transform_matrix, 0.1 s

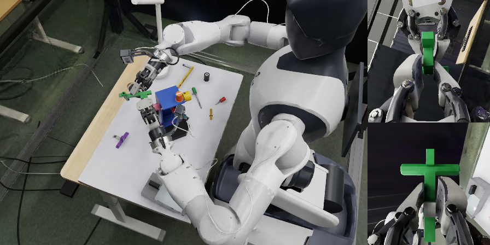R 518 158 355, 29 90 -32, 11 -36 -93, 15. L 475 169 345, 68 -66 33, 11 -36 -93, 12. Camera 110 743 1244, 19 -51 -84, -94 -35 0
right matrix: 0.950 0.115 0.290 0.518 -0.232 -0.361 0.903 0.158 0.208 -0.926 -0.316 0.355; gripper: 0.015
left matrix: -0.728 0.109 0.677 0.475 -0.664 -0.357 -0.657 0.169 0.170 -0.928 0.332 0.345; gripper: 0.012

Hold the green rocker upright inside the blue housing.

right matrix: 0.948 0.112 0.296 0.518 -0.239 -0.362 0.901 0.158 0.208 -0.925 -0.316 0.355; gripper: 0.026
left matrix: -0.727 0.108 0.678 0.475 -0.665 -0.356 -0.656 0.169 0.171 -0.928 0.330 0.346; gripper: 0.000
